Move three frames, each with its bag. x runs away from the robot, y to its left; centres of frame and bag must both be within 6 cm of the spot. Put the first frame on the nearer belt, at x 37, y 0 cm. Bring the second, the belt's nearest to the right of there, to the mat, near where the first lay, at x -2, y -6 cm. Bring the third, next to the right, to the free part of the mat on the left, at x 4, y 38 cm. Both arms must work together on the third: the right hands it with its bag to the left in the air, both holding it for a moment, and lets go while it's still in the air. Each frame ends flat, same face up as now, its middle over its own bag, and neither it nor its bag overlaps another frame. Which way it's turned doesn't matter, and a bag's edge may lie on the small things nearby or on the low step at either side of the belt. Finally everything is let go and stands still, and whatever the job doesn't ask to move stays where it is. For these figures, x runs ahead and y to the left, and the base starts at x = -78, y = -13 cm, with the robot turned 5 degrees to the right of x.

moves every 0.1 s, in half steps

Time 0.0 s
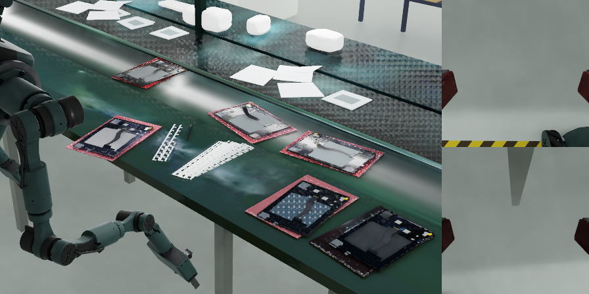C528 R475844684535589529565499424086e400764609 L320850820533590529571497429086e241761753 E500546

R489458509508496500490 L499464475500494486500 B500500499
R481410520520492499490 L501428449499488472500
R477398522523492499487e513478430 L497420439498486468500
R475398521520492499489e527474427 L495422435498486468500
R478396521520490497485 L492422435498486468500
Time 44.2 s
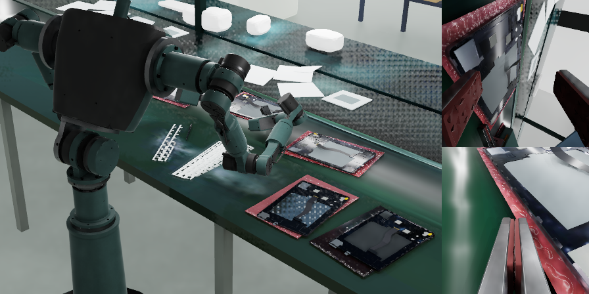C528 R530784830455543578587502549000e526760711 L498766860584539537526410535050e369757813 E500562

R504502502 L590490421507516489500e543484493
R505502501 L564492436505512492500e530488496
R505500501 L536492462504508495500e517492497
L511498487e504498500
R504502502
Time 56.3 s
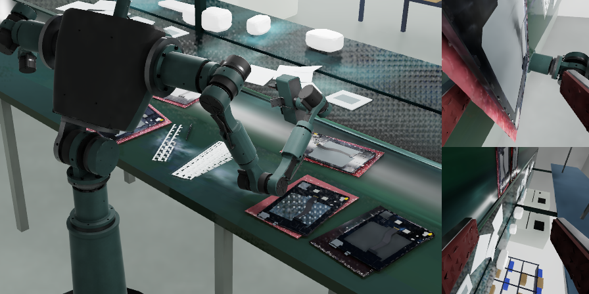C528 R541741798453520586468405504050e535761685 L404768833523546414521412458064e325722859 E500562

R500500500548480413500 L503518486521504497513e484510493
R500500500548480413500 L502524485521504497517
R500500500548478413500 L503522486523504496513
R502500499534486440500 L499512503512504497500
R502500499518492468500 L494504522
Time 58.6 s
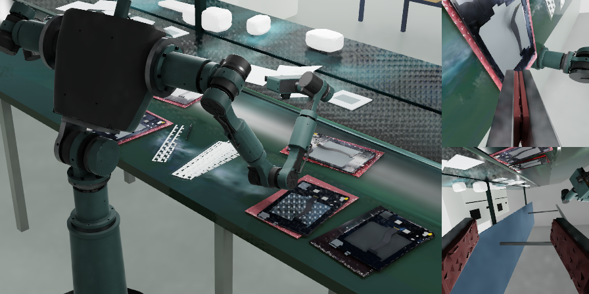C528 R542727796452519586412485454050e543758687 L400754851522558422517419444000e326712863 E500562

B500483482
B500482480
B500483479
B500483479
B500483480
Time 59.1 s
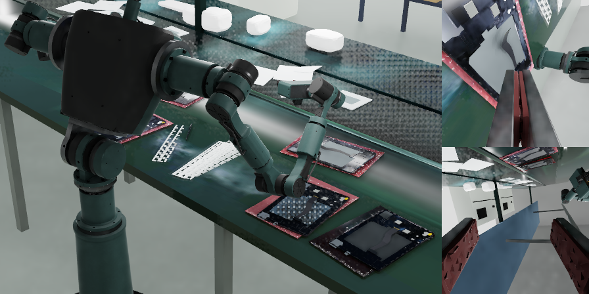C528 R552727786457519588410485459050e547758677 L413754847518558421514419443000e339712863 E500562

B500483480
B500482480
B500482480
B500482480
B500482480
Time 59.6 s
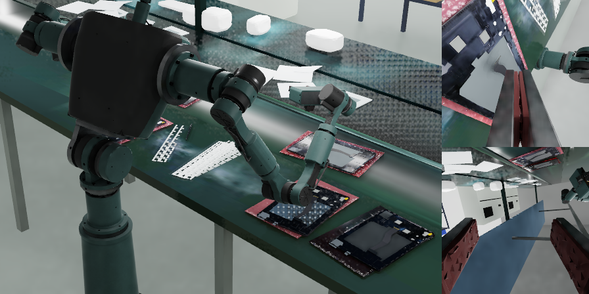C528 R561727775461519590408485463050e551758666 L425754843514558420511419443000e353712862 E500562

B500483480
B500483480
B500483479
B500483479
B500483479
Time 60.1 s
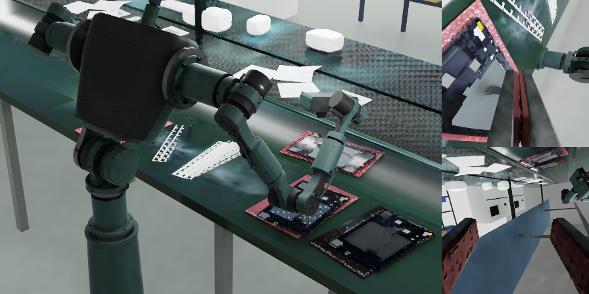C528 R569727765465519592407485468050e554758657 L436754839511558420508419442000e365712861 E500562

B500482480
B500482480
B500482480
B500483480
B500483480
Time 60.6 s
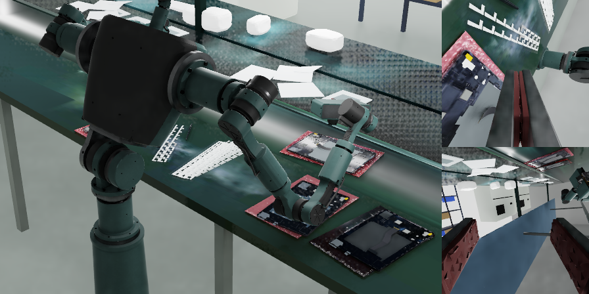C528 R578727752470519594405485473050e557758645 L449754833506558419505419442000e379712859 E500562

B500483480
B500483480
B500482480
B500483479
B500483480
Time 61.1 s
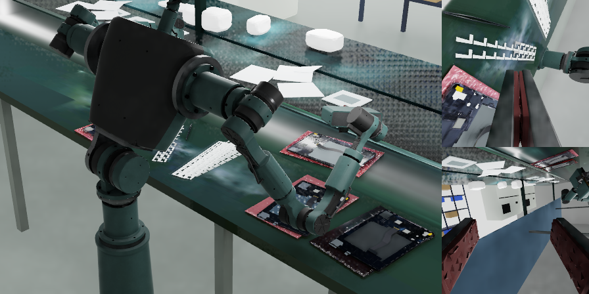C528 R585727739475519595404485478050e559758634 L461754827502558419502419442000e392712857 E500562

B500483479
B500483479
B500482480
B500482480
B500482480
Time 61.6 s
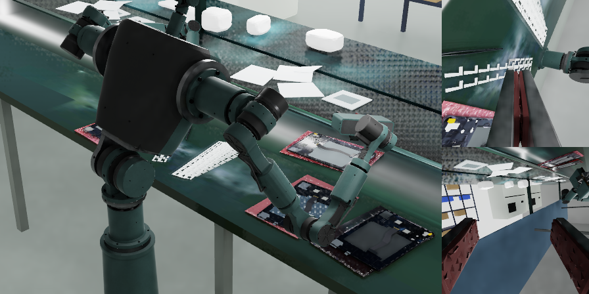C528 R592727727480519596403485483050e560758623 L473754821498558419499419442000e405712854 E500562

B500487485
B500492491
hold
hold
hold
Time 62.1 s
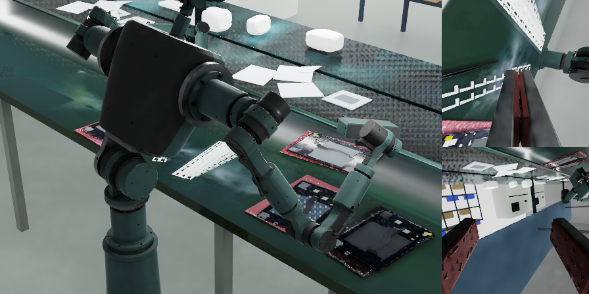C528 R595727721482519597402485485050e560758617 L478754818496558419498419442000e412712853 E500562

hold
L503500500e500500500
L511500493498502493500e501504498
L520500486496502486500e503508497
L532500477494502482500e504510495
L541498470491502477500e508514494
L551496465490502471500e508518491
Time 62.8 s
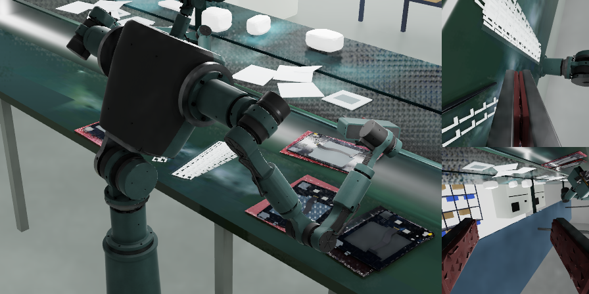C528 R595727721482519597402485485050e561758617 L486754813504555416483418445000e413715851 E500562

L559494458490502465500e510522488
L566490453488500461500e512524486
L573486451486498457500e513526485
L580482449486496454500e515530482
L581476448486494454500e517532480
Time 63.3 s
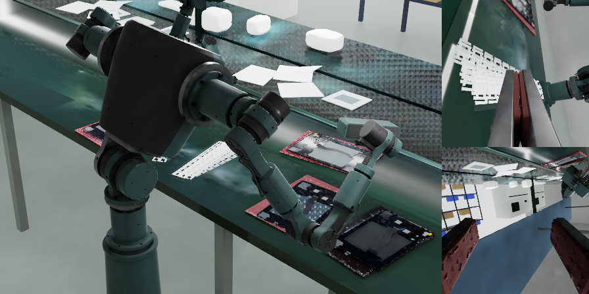C528 R595727721482519597402485485050e561758617 L506751800525539411451426454000e417722847 E500562

L586468447486492451500e517534477
L587464453487488450500e518534476
L589462457490484450500e515536473
L589460463490480453500e515536470
L588458470489476454500e516538469
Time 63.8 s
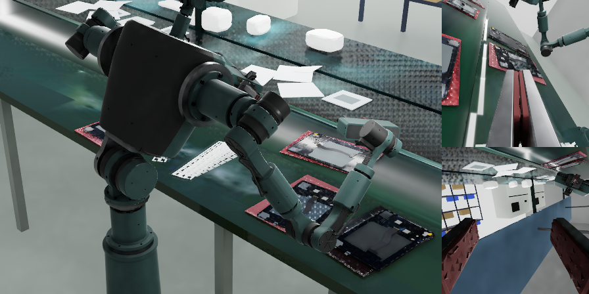C528 R595727721482519597402485485050e561758617 L531740788550512414428452451000e421731840 E500562

L586460479492472457500e513538466
L584462484494468461500e513540463
L580468495496464465500e514538462
L575476501496464471500e512538461
L572486508498464477500e515536458
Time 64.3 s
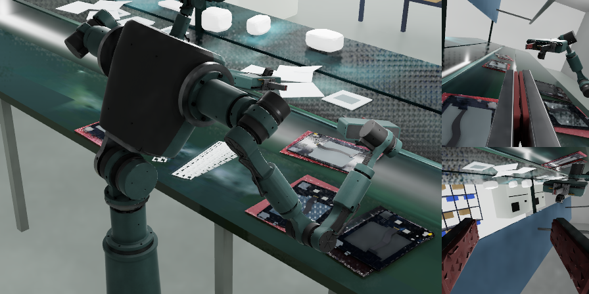C528 R595727721482519597402485485050e561758617 L553731786575488435434476429000e425741830 E500562

L566496512501462483500e511536457
L561510515503460490500e509534455
L555522512505462497500e508534454
L548534512507466504500e508530454
L540546508508470509500e508528454
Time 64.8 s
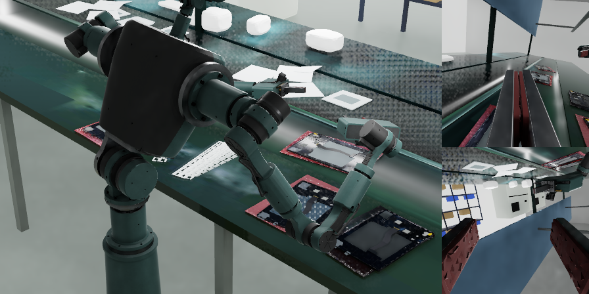C528 R595727721482519597402485485050e561758617 L568736790592487463461485409000e428750818 E500562

L533556502508472512500e506526453
L525560495510478516500e505526454
L517568486510482522500e506522455
L511568478514486520500e503520456
L505572470513492522500e503518456
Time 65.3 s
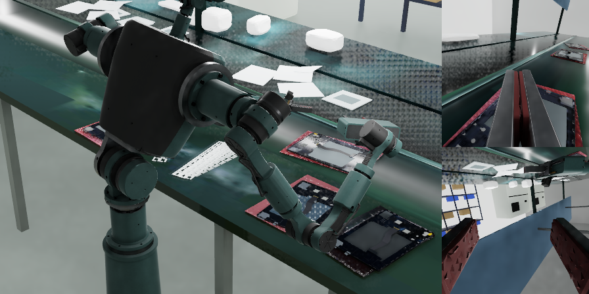C528 R595727721482519597402485485050e561758617 L573753788598506480481493402000e429756807 E500562

L497570463511498525500e503518453
L492570451506502526500e503516453
L487566450506504524500e502512460
L486558449509506521500e501510464
L483552446507510519500e503510466
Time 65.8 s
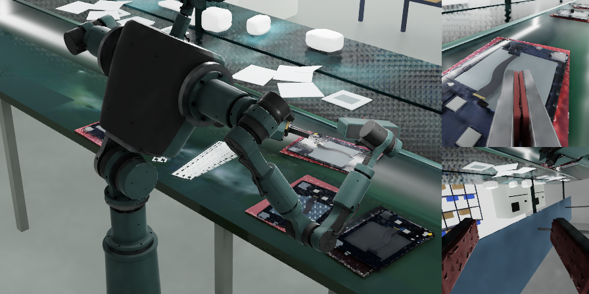C528 R595727721482519597402485485050e561758617 L570771775594528479479498402000e430760796 E500562

L482544450507512516500e502508470
L482536450506510515500e502506473
L481530455505510512500e501506477
L484524463505510510500e500504482
L486518470504508508500e500502484
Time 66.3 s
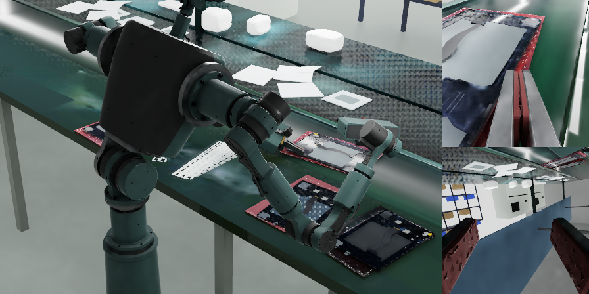C528 R595727721482519597402485485050e561758617 L565779764587541472470500405000e430761790 E500562

L490512478500506506500e502502488
L496506486e501500493
L500502494e501500498
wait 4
L498502499
hold
L500504497
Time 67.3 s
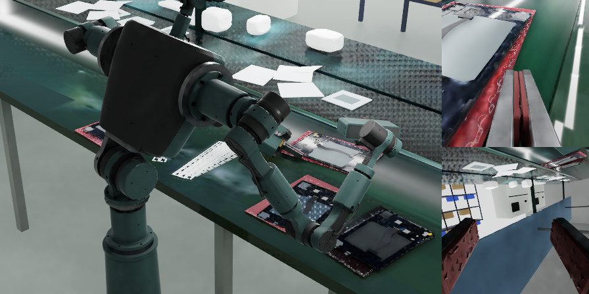C528 R595727721482519597402485485050e561758617 L564780761586542470468499405000e430761788 E500562

L500504497
L497504497502500501500
L497504497
L497506497
L498504496
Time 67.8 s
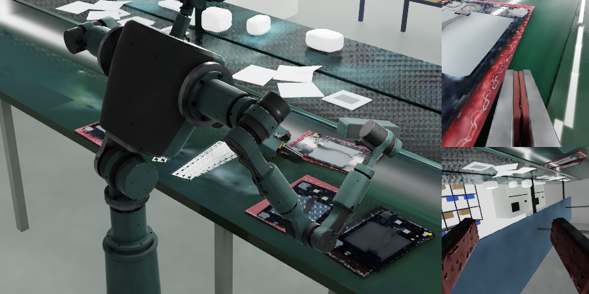C528 R595727721482519597402485485050e561758617 L564781760585543470467500405000e430762787 E500562

L500504497
L498504499
L497504497e496504483
L497504497e497504482
L498506496
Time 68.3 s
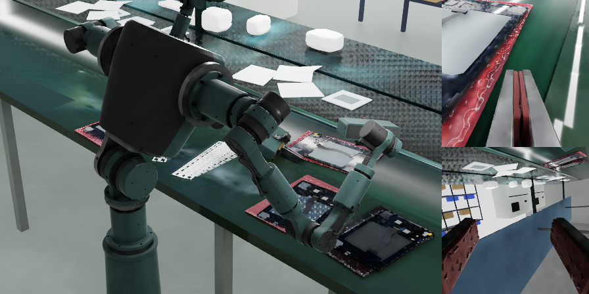C528 R595727721482519597402485485050e561758617 L564782759585543470467500405000e429762785 E500562

L498504499
L500502500
L500506500
L498506499
L498504499
L500506500
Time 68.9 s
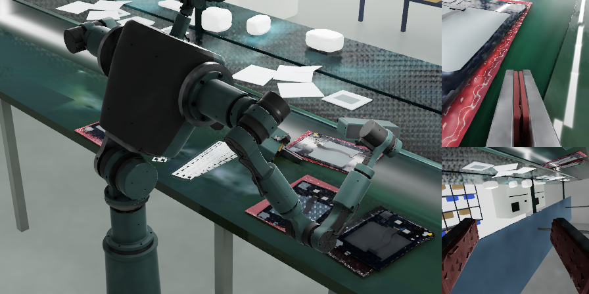C528 R595727721482519597402485485050e561758617 L564783759585543470467500405000e429762785 E500562

L500506500
L499506502
L499506502
hold
L500502500
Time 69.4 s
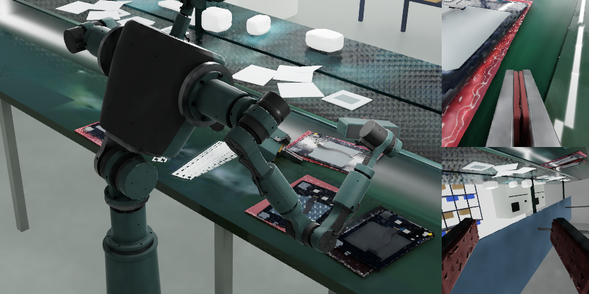C528 R595727721482519597402485485050e561758617 L564784759586542471468500405000e429762785 E500562

L500504500
L498506499
L500500500
L500500500
hold
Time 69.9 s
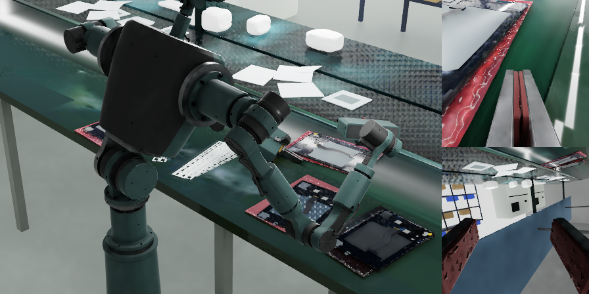C528 R595727721482519597402485485050e561758617 L564784759586542471468500405000e429762785 E500562

hold
L500500503
L503498505
L505498507
L506500508
L507502511
L508500512
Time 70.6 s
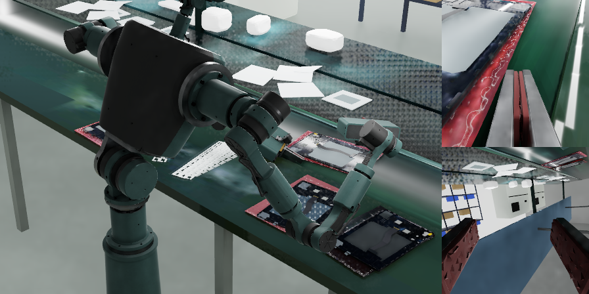C528 R595727721482519597402485485050e561758617 L565784761586542470467499405000e430762786 E500562

L508500512
L507500511
L507500511
L509500511
L509500511
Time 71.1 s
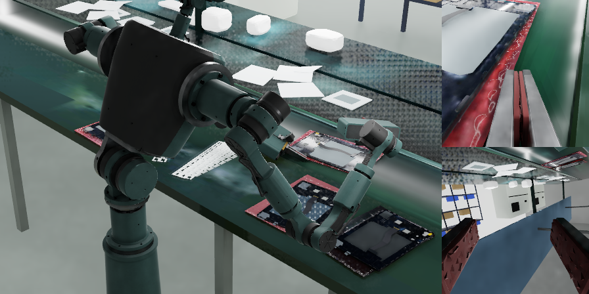C528 R595727721482519597402485485050e561758617 L567784763585542470467499406000e432760789 E500562

L508500512
L508502512
L508502512
L508500512
L507500511
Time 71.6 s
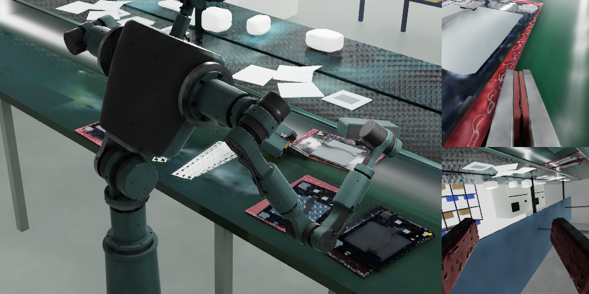C528 R595727721482519597402485485050e561758617 L569784766585542470467499406000e434759791 E500562

L507500511
L508500512
L511500512
L511500512
L508500512
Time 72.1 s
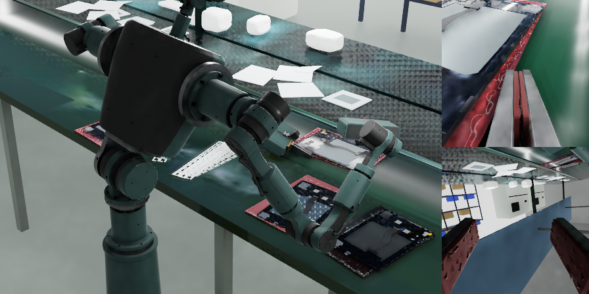C528 R595727721482519597402485485050e561758617 L572784769585542470467499406000e437757794 E500562

L507502511
L509502511
L509500511
L508500512
L507502511
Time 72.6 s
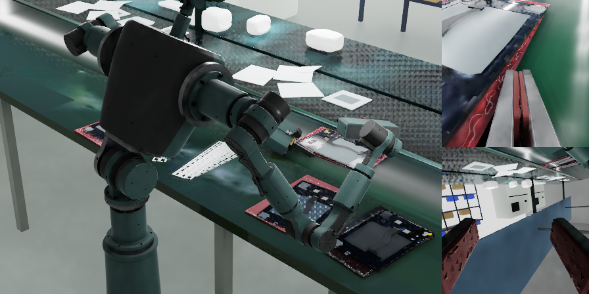C528 R595727721482519597402485485050e561758617 L574784771585542470467499406000e439755796 E500562

L509500511
L509500511
L508500512
L507502511
L509502511
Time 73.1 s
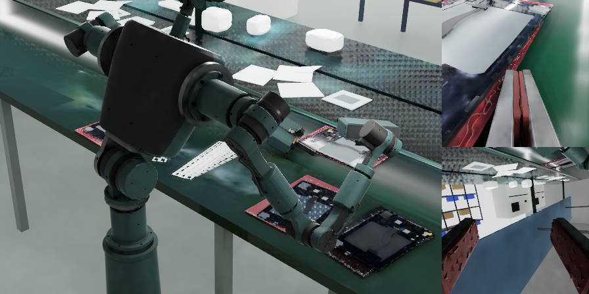C528 R595727721482519597402485485050e561758617 L576784774585542470467499406000e441753798 E500562

L509500511
L509498511
L509500511
L508502512
L508502512
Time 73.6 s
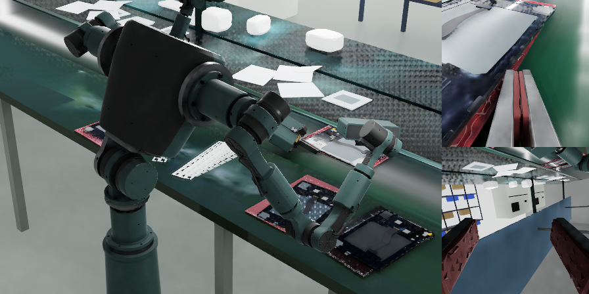C528 R595727721482519597402485485050e561758617 L579784776585542470467499406000e443751801 E500562

L509500511
L509500511
L508502512
L507502511
L507502511
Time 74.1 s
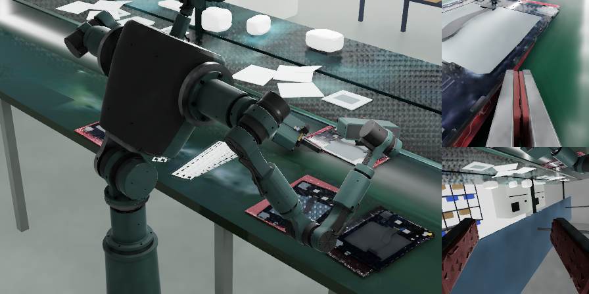C528 R595727721482519597402485485050e561758617 L581784779586542470467499406000e446748803 E500562

L505502512
L502502510
L504502508
L505502510
L505500507e502500494
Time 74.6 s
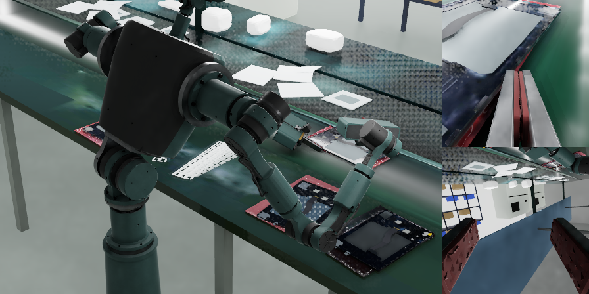C528 R595727720482519597402485485050e560758617 L582784780585542469467498406000e447746804 E500562

L504500508e504500493
L500500500
L500500500500500500500
L496496486
hold
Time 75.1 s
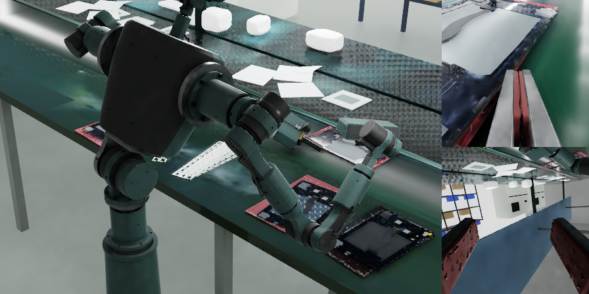C528 R595727720482519597402485485050e560758617 L582783779585542469466498406000e447747804 E500562

L500502503
L502502504
L505500504
L505502504
L503500505
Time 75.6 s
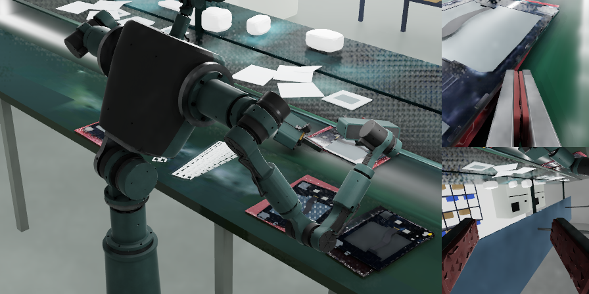C528 R595727721482519597402485485050e560758617 L582784780585542469467497406000e447746804 E500562

L502500504
hold
hold
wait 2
L497500497
L495496493
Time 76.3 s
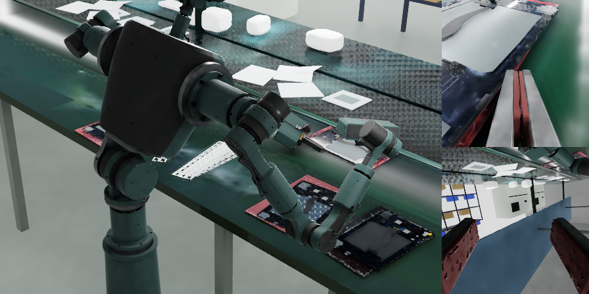C528 R595727721482519597402485485050e560758617 L582784780585543469466498406000e447746804 E500562

L492498494
L492498494
L495498493
L495500496
L495486493
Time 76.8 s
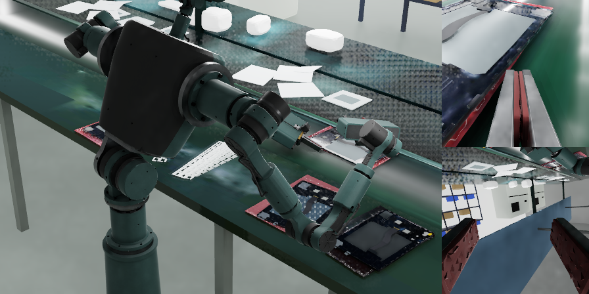C528 R595727721482519597402485485050e560758617 L581782778585543469466498406000e446748803 E500562

L494470492
L495482496
hold
hold
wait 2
L494500500500502500500e496498507
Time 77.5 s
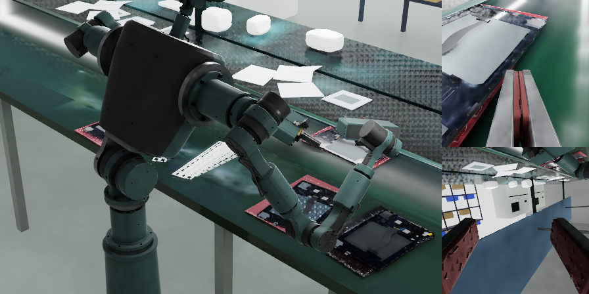C528 R595727721482519597402485485050e560758617 L580779777585542469466498406000e444748804 E500562

L482500503501508498500e488494532
L465504507503516500500e479486558
L451504508504520501500e473478572
L444506513502518501500e469474576
L450508510500516503500e473476563
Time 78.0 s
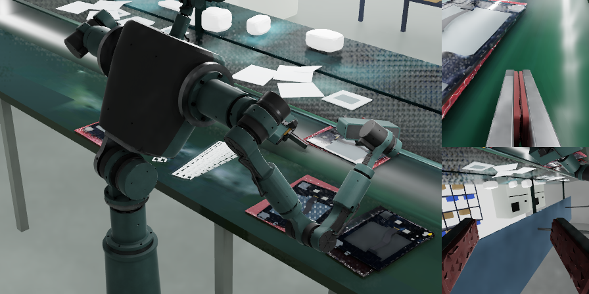C528 R595727720482519597402485485050e560758617 L569780779579544457452500412000e439745817 E500562

L468504510500510503500e483482538
L488502505e493494515
hold
hold
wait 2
L512494508501496498500e503510484
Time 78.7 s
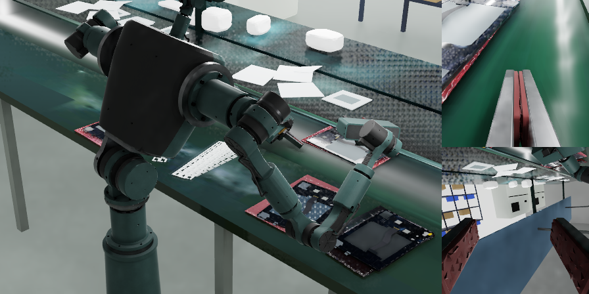C528 R595727721482519597402485485050e560758617 L566780780578544455450500413000e437743820 E500562

L533490526503490497500e514528449
L540500536500486500500e521536423
L525508529496488502500e516528435
L508506512496494502500e506512471
hold
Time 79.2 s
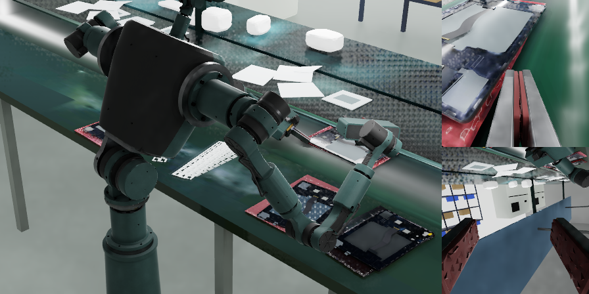C528 R595727721482519597402485485050e560758617 L572780786581544462457500410000e440749809 E500562

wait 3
L500502500
L500504497
L500504497
L500504497
L500504497
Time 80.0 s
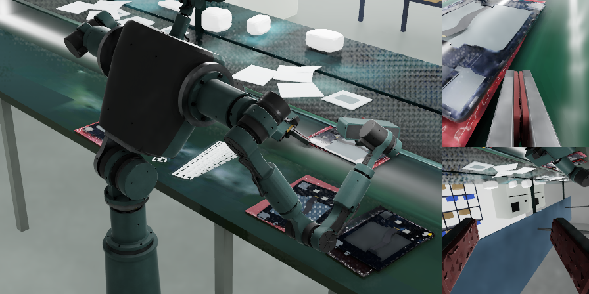C528 R595727721482519597402485485050e560758617 L572781786581544461457499410000e440749808 E500562

L498504499
L498504499501502498500
L501506498
L501506498
L500504497
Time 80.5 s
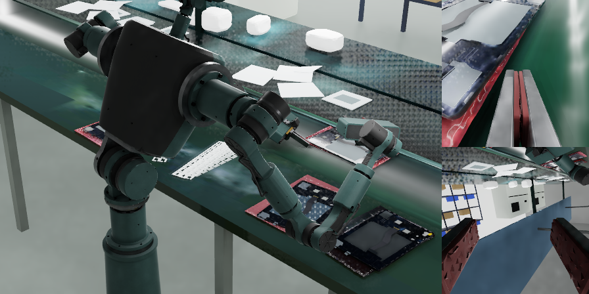C528 R595727721482519597402485485050e560758617 L572782785581544461457500410000e440749808 E500562

L498504499
hold
L500504500
L500506500
L500506500
L500504500
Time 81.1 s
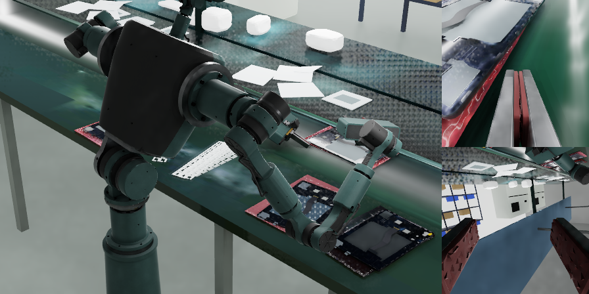C528 R595727721482519597402485485050e560758617 L572783785581544461457500410000e440749808 E500562

L500504500
L500506500
L500506500
L500506500
L500500500
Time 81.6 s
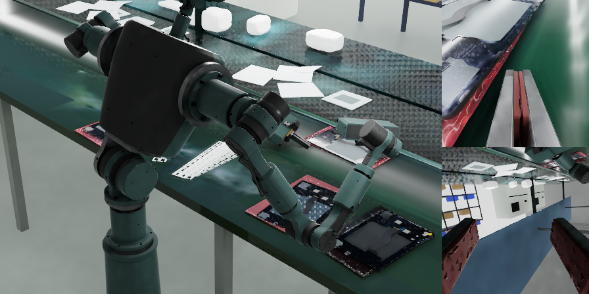C528 R595727721482519597402485485050e560758617 L572784785581543461457500410000e440749808 E500562

L500500500
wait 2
L502500504
L505496504
L506496505
L505500507
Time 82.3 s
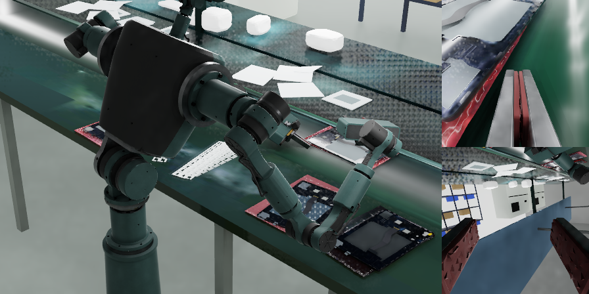C528 R595727721482519597402485485050e560758617 L573784785581544461457499410000e441748808 E500562

L506500508
L509500508
L509500508
L508500509
L506500508
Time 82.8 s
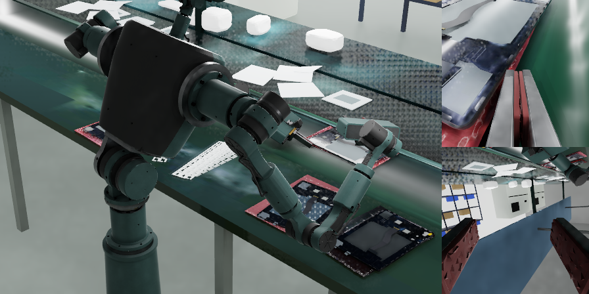C528 R595727721482519597402485485050e560758617 L575784787581544460457499410000e443746808 E500562

L505502507
L506500508
L505500510
L505500510
L500500500
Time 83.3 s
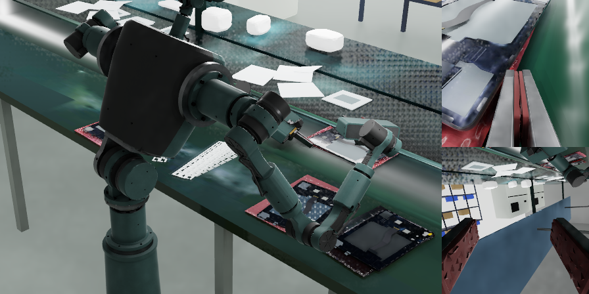C528 R595727721482519596402485485050e561758617 L575784787580544459456498410000e444745809 E500562

L500500500
L500500503
L499500502
L499500502
L498498499
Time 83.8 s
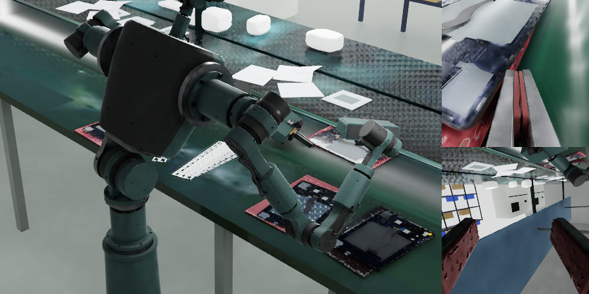C528 R595727721482519597402485485050e560758617 L575784787581544460456499410000e444746808 E500562

hold
L500502503
L502502504
L505500504
L506500505
